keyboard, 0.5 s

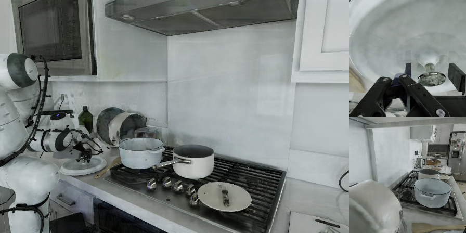R -518 451 1125, 6 85 52, -99 1 10, 55. Camera 489, 0 17 99, 100 0 0

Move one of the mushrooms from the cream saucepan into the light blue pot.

> d48 r65 s54 k3 e9 j2 x1
